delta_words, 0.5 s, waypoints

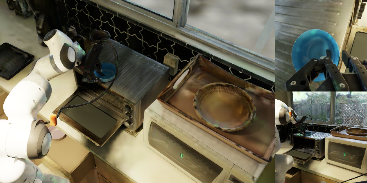R -181 1037 993, 50 85 12, -34 33 -88, 32. Camera 1579, 0 75 66, 100 0 0

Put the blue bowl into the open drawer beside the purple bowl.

R left 3 up 1 near 3 tipaway 1 close 32
